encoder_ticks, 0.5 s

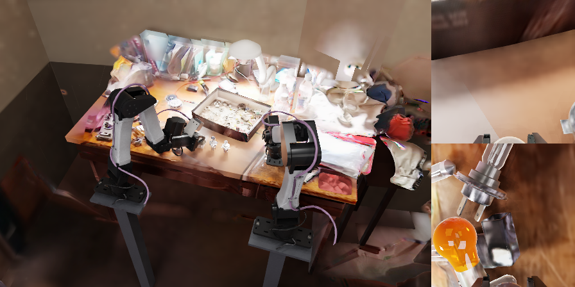R joints 21 87 43 -25 16 109, 306 -241 52, 42 -12 -90, -90 -1 -43, 16. L joints -31 106 24 56 -1 0, 350 107 46, 78 -45 -43, -50 -87 1, 16. Camera -674 -285 1038, 69 22 -68, 30 -95 0
2292,3036,2540,1762,2224,3291,16,1700,3258,2322,2690,2042,2043,16

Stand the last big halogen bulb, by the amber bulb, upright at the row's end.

2292,2994,2588,1680,2225,3291,9,1701,3248,2324,2676,2043,2044,9
